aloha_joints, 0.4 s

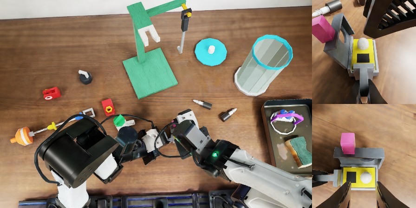R joints 47 66 25 -19 15 22, 209 -88 66, 52 18 -84, 36 -93 3, 27. L joints -42 110 12 68 25 15, 198 -25 27, 30 -83 -47, -94 -35 1, 9. Camera -1 5 890, 36 0 -93, -4 -100 -1
[-0.733, 1.925, 0.213, 1.179, 0.440, 0.266, 0.09, 0.816, 1.159, 0.432, -0.324, 0.269, 0.384, 0.29]

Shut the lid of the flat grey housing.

[-0.733, 1.925, 0.213, 1.179, 0.440, 0.266, 0.00, 0.850, 1.088, 0.488, -0.459, 0.296, 0.431, 0.29]
